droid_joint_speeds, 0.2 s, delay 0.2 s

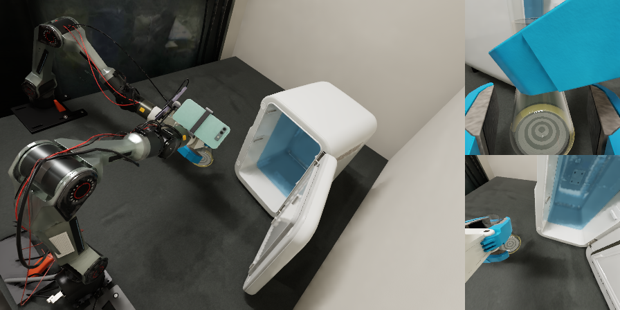R joints 13 84 -50 1 -5 139, 437 -113 182, 75 39 -53, 46 -89 0, 39. L joints 24 111 -67 1 -25 136, 428 -120 126, 65 -73 -24, -75 -66 -1, 103. Camera 13 -653 786, 52 50 -69, 83 -50 27

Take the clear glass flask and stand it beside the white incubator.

[0.00, 0.00, 0.01, 0.01, 0.00, -0.01, 1.00, 0.00, 0.01, -0.01, -0.01, 0.01, 0.01, 0.66]
